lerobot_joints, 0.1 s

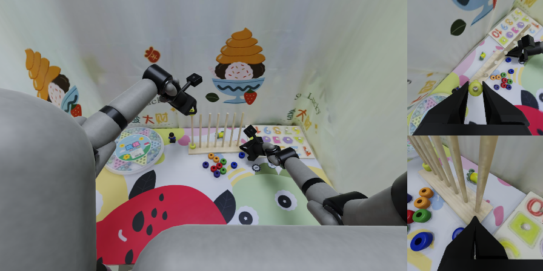R joints -10 11 -10 -63 -8 6 -39, 617 -114 23, 56 58 -59, 72 -69 0, 0. L joints -36 29 -30 -91 21 58 -31, 636 111 231, 41 -41 -82, -71 -71 0, 28. Torso joints 698. Base. Camera 64 58 682, 69 1 -72, 1 -100 0
{"right_j1.pos": -9.9, "right_j2.pos": 11.1, "right_j3.pos": -9.9, "right_j4.pos": -63.3, "right_j5.pos": -8.4, "right_j6.pos": 5.8, "right_j7.pos": -39.0, "right_grip.pos": 0, "left_j1.pos": -36.4, "left_j2.pos": 28.7, "left_j3.pos": -30.1, "left_j4.pos": -91.1, "left_j5.pos": 20.6, "left_j6.pos": 57.7, "left_j7.pos": -31.1, "left_grip.pos": 31, "t1.pos": 698.3, "forward.pos": 0.0, "left.pos": 0.0, "turn_left.pos": 0.0}

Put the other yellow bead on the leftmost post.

{"right_j1.pos": -9.6, "right_j2.pos": 11.5, "right_j3.pos": -10.6, "right_j4.pos": -64.3, "right_j5.pos": -8.0, "right_j6.pos": 7.7, "right_j7.pos": -38.7, "right_grip.pos": 0, "left_j1.pos": -36.5, "left_j2.pos": 28.5, "left_j3.pos": -30.3, "left_j4.pos": -90.5, "left_j5.pos": 20.3, "left_j6.pos": 57.2, "left_j7.pos": -31.1, "left_grip.pos": 0, "t1.pos": 698.3, "forward.pos": -0.1, "left.pos": 0.1, "turn_left.pos": 0.0}
